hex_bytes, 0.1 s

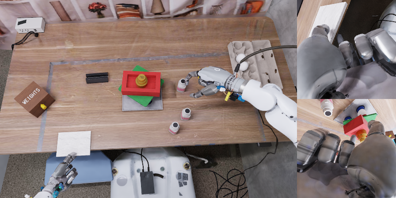R 167 821 373, -48 87 -13, 27 0 -96, 40, tips -53 -138 232, -49 -188 233, -19 -137 131, 1 -142 128, 18 -151 119. L -332 1032 147, 66 7 75, -2 100 -8, 23, tips -77 148 220, -78 181 221, -42 139 132, -21 145 131, -2 149 119. Camera 1036, 0 93 37, 100 0 0

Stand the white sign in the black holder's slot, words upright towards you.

8008008008008008008D38008008008008008008008008008008008008008008007FF7F582280380480CFFF8308597DC82B78F7DD800800800800800800800800800
